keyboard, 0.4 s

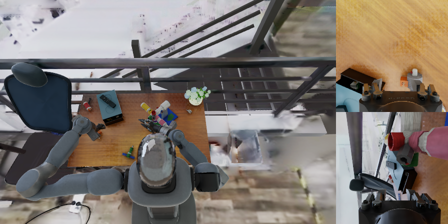R -184 1187 570, -79 34 50, 25 94 -24, 44. L -470 1269 537, 1 96 29, -76 20 -62, 63. Camera 1370, 0 88 48, 100 0 0

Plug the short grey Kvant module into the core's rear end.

L> a27 f7 s13 k4 q2 j7
